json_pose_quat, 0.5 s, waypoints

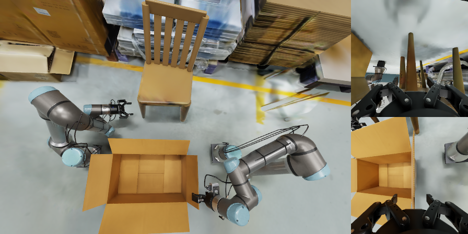R -229 -240 433, 2 26 -97, -4 -96 -26, 87. L 357 205 243, 16 -91 -37, 98 19 -4, 88. Camera 3 -4 1330, 25 -12 -96, -3 -99 11
{"right": {"position": [-0.229, -0.240, 0.433], "rotation": [0.131, -0.991, 0.022, -0.005], "gripper": 0.087}, "left": {"position": [0.357, 0.205, 0.243], "rotation": [0.422, 0.517, 0.646, -0.370], "gripper": 0.088}}

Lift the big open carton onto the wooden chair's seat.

{"right": {"position": [-0.229, -0.241, 0.434]}, "left": {"position": [0.280, 0.179, 0.407], "rotation": [0.407, 0.656, 0.505, -0.385]}}
